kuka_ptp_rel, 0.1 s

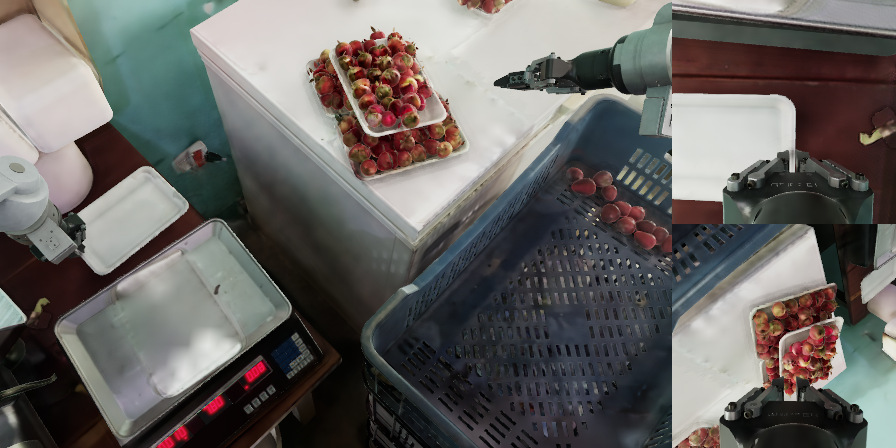R joints -130 -70 54 52 -33 38 38, 737 -142 371, 36 64 -68, -38 77 52, 13. L joints 149 28 -70 -70 10 -19 41, 508 558 67, 15 12 -98, -81 59 -6, 8. Camera 153 26 979, 46 7 -88, 14 -99 0

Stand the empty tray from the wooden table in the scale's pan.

R: GRIP(13.8)
L: PTP_REL {A1 -0.55, A2 -0.23, A3 -0.02, A4 -0.40, A5 0.03, A6 -0.05, A7 0.61}
L: GRIP(4.6)
